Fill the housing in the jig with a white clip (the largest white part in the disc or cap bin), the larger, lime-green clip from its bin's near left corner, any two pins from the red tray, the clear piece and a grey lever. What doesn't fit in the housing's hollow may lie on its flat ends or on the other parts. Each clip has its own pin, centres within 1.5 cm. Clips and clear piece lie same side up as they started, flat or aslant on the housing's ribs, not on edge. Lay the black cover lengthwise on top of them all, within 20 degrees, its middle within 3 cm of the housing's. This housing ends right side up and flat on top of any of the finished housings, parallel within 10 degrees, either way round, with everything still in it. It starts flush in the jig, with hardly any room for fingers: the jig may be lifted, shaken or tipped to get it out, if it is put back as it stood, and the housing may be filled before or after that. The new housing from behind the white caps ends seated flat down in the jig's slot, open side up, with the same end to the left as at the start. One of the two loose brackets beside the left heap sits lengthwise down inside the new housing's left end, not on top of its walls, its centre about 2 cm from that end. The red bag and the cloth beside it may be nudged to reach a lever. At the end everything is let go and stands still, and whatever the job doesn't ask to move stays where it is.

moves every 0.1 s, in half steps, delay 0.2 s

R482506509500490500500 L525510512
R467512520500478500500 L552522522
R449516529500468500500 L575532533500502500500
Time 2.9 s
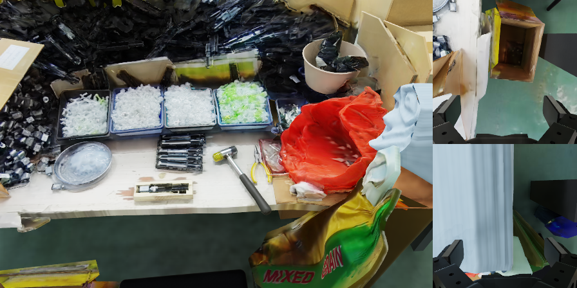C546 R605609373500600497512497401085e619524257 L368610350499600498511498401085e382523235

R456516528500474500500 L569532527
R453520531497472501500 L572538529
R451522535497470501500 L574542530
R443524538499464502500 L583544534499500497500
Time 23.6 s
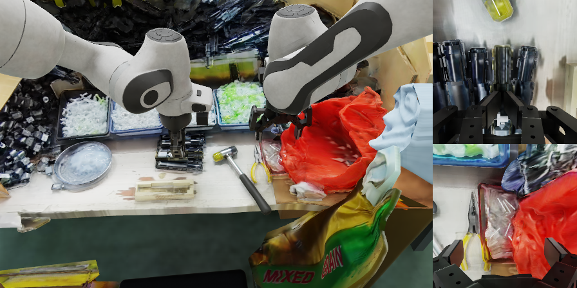C546 R535664409501600500599499510085e591530334 L474675409500600500499500400012e406552332

L498500499501500503493
hold
hold
L500500500500500500500
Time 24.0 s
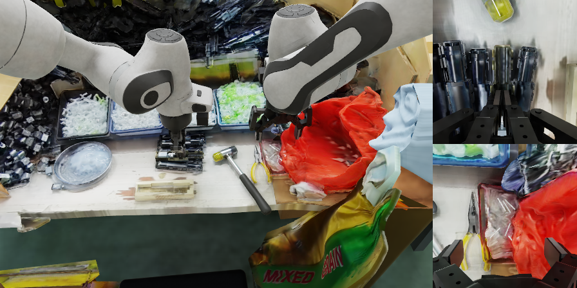C546 R535664409501600500599499510085e591530334 L475675409500600500499500400003e407552332

hold
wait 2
R497500501500516500487 L499494497500500500514
R497500501500530500487 L497486497500500500505
R496500500500542500477 L497480497
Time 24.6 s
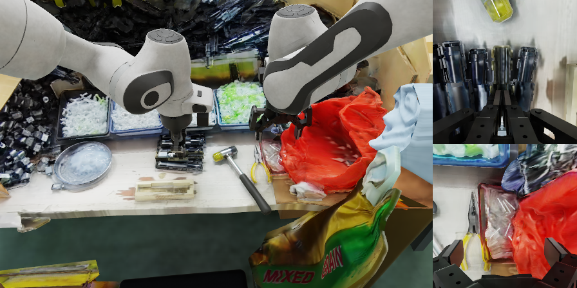C546 R535664409501600500600499509083e591530334 L475675409500600500499500400005e407552332

R496500500500546500487 L497472497
R493500501500550500474 L497452497
R493500501500550500483 L498432495
R495500502500550500473 L491412496
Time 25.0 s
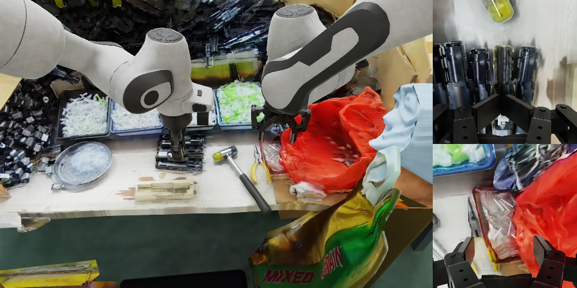C546 R535664409500600500599500489061e590530334 L475674409500600501498501400008e407551332

R495500502500550500480 L484398497
R497502503500552500476 L473412501496516500500
R497504503500552500485 L467432505494532499500
R497510503500550500476 L458458509492544498500
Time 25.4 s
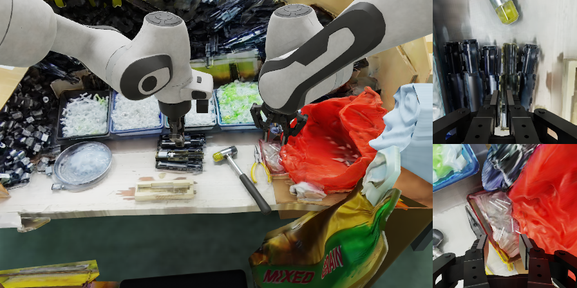C546 R534664409500600500593500463033e589531333 L474664411499600503498503400008e405548329

R496514505500548500484 L454476514492550498500
R500536504500532500492 L451486519492554498508
R505554504500518500500 L452488524492556498508
R507558503500508500500 L452486526494558499506
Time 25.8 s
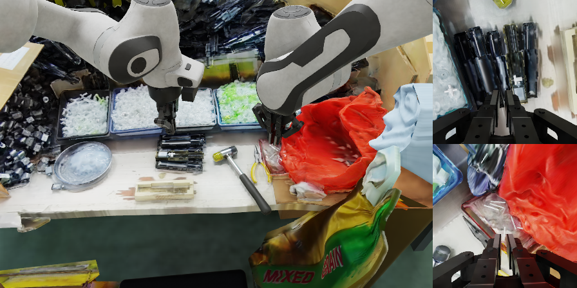C546 R533664409500600500582500443008e588531333 L469658414499600503481503402008e402545328

R507554499 L453486529494558499500
R504536500 L454488534496558500500
R503516499 L455488534496558498500
L456490537495558497508
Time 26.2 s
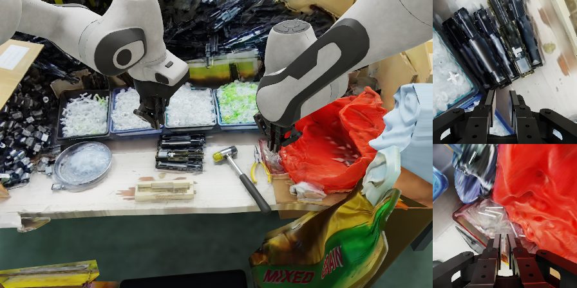C546 R534673410500600500578500437008e585534336 L460657419499600502451501413016e397544330

L458492538495558497508
L459494541494558499505
L459496541495558497500
L461496541495558497500
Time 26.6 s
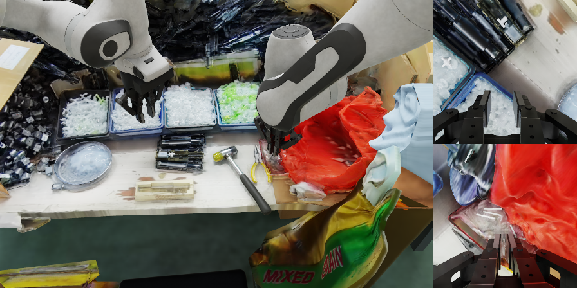C546 R534674409500600500578500437008e585535337 L451656424499600502428501430025e393545331

L459496541495558497500
L458496542495558497506
L462494540495554497506
L475496530495540497505
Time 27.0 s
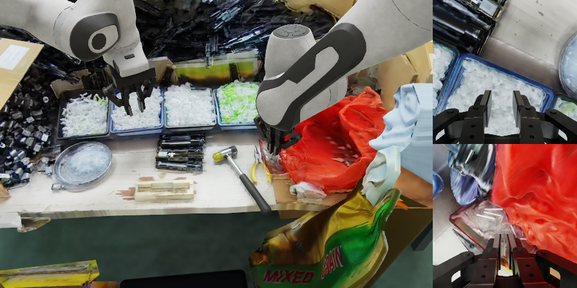C546 R534674410500600500577500437008e585535337 L444655430499600502411500454025e389547333

L481496527495538497500
L486498525495538497500
L490498522495538497500
L491504520495528496500
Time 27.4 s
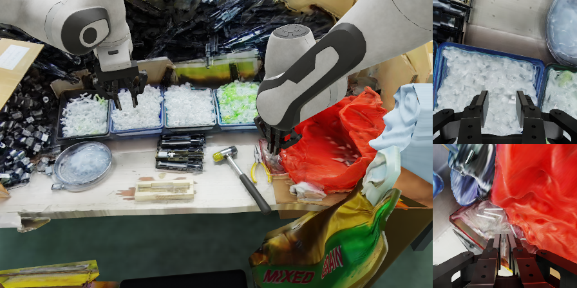C546 R534674410500600500577500437008e585535337 L438655434499600502404499471030e386548335

L492508516495518496500
L494512513495512496500
L495514511497510497500
L497514512497508497500
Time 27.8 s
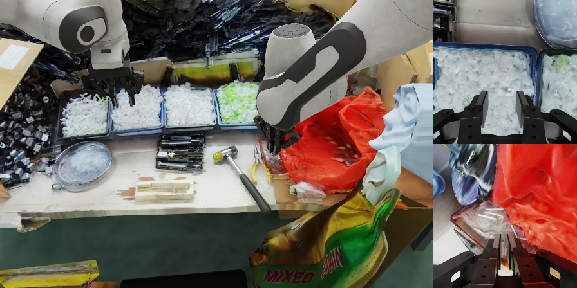C546 R534674410500600500577500437008e585535337 L436656437499600501401499486031e385550337

L499510511497506497500
L503504512497504497500
L506500511498504495500
L506498511498504495500
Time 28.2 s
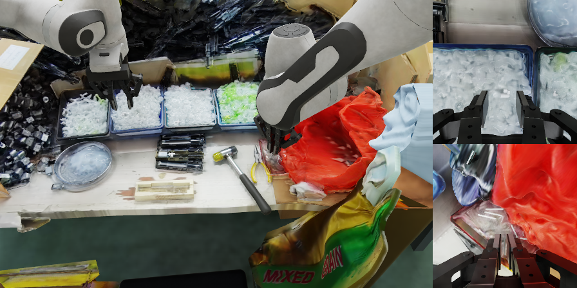C546 R534674410500600500577500437008e585535337 L434658437498600501401498489031e384551337

L505498509
L505498509
L504498506
L503500503
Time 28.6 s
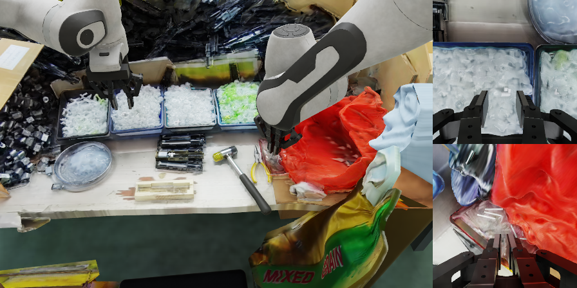C546 R534674410500600500577500437008e585535337 L435658438499600501401499490031e384552338

hold
hold
hold
hold
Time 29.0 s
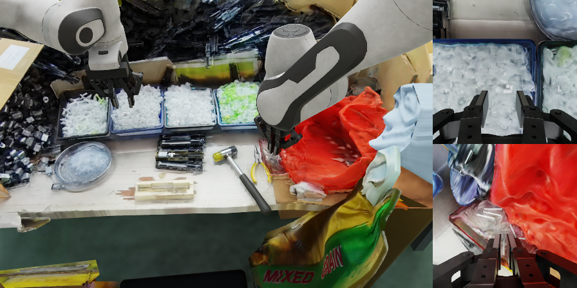C546 R534674409500600500577500437008e585535337 L435658439501600500400501490031e383553339

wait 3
R499504502
R498506504
R498508504
R498510504
R498512504
R498516504
R499518502
R499520502
R498518504
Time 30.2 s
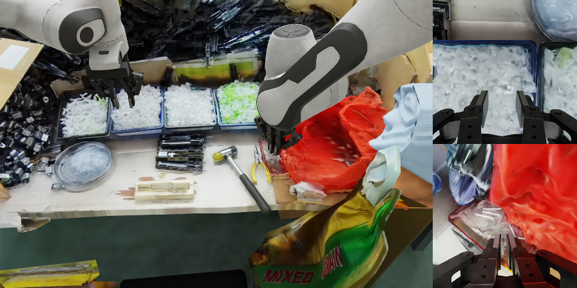C546 R534674409500600500577500437008e585535337 L435658438501600500400501491031e383553339

R496516505
R494514508
R494514508
R494514508
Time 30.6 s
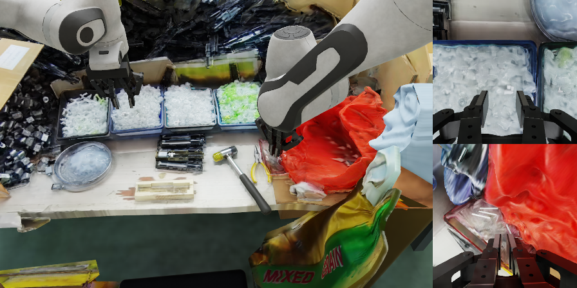C546 R535675408500600499577499437008e585535337 L435658438501600500400501491031e383553339

R494510508
R494506508
R495504506
R497504505
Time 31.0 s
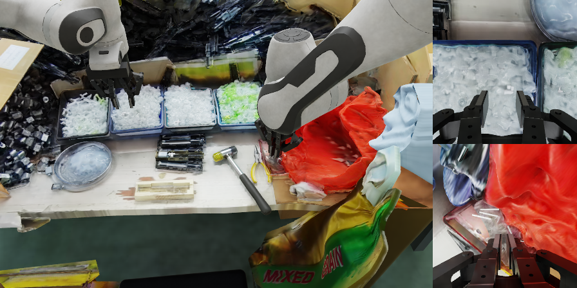C546 R535676409500600500577500437008e584536338 L435658438501600500400501491031e383553339

R499504502
hold
hold
hold
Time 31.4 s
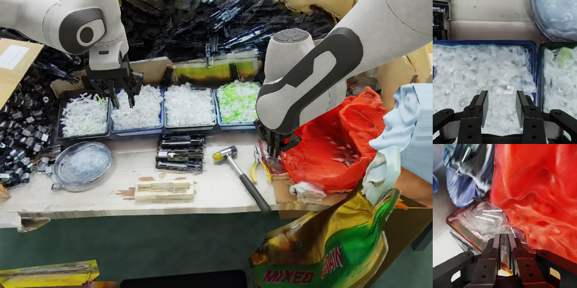C546 R534676410500600500577500437008e584536338 L435658438501600500400501491031e383553339

hold
hold
R501498498498500499494
R500498500498500499494
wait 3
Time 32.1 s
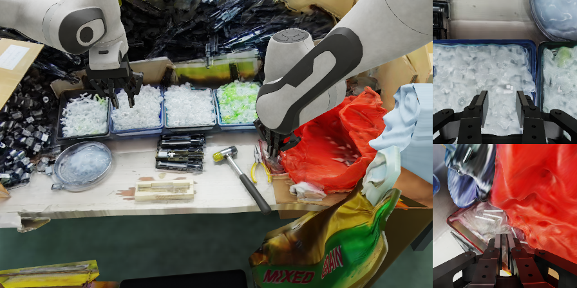C546 R534676410500600500577500437005e584536338 L435658438501600500400501491031e383553339

hold
hold
hold
hold
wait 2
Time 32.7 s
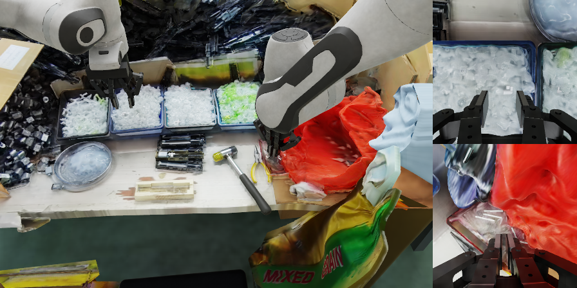C546 R534676410500600500577500437005e584536338 L435658438500600500400500491031e383553339

hold
hold
R501498498500500500514
hold
hold
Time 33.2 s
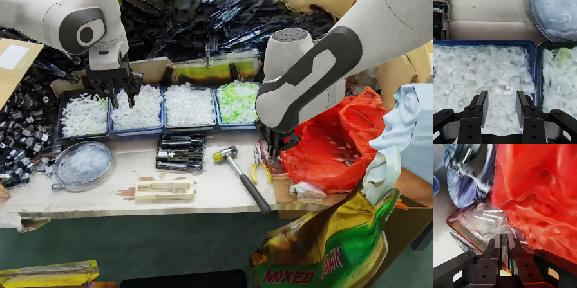C546 R534676410500600499577499437006e584536338 L435658438500600500400500491031e383553339

R499498497502500501492
R499498497502500501488
R499500497502500501492
R501500498
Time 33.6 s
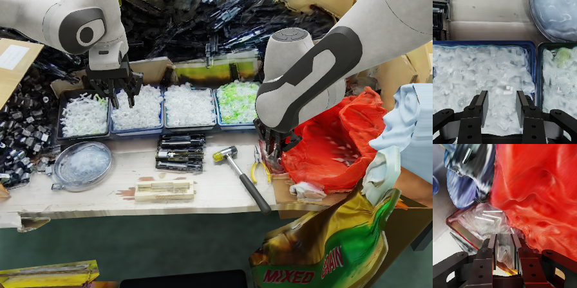C546 R534676410500600499577499437012e584536338 L435658438500600500400500491031e383553339

hold
hold
hold
hold
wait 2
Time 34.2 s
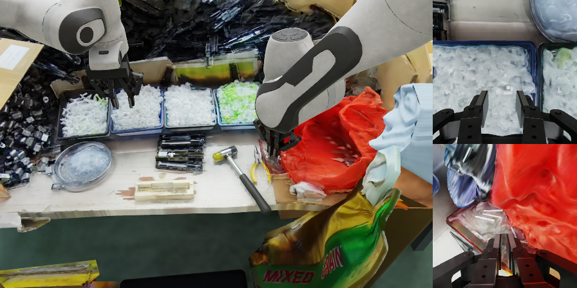C546 R534676410500600499577499437007e584536338 L435658438501600500400500491031e383553339

hold
hold
hold
hold
